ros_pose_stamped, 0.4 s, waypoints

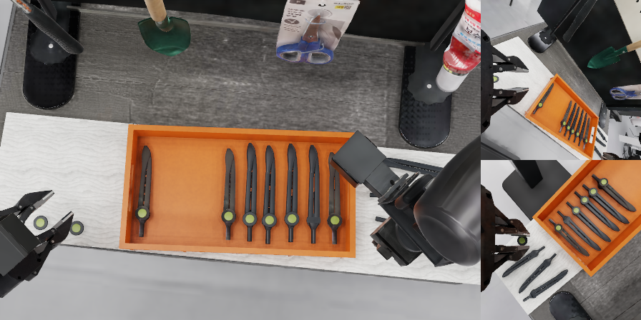R 396 -219 77, 0 0 -100, 74 -67 0, 20. L 383 231 123, 64 -34 -68, -65 -71 -26, 30. Camera 298 -21 950, 21 2 -98, 9 -100 0
right_pose: {position: {x: 0.3961, y: -0.2190, z: 0.0766}, orientation: {x: 0.914, y: 0.406, z: 0.000, w: 0.001}}
right_gripper: {position: 0.0201}
left_pose: {position: {x: 0.3826, y: 0.2313, z: 0.1232}, orientation: {x: 0.835, y: -0.379, z: 0.397, w: 0.025}}
left_gripper: {position: 0.0304}

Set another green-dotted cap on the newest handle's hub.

right_pose: {position: {x: 0.4107, y: -0.1503, z: 0.0754}, orientation: {x: 0.846, y: 0.533, z: 0.001, w: 0.002}}
right_gripper: {position: 0.0086}
left_pose: {position: {x: 0.3824, y: 0.2312, z: 0.1231}, orientation: {x: 0.835, y: -0.379, z: 0.397, w: 0.025}}
left_gripper: {position: 0.0312}
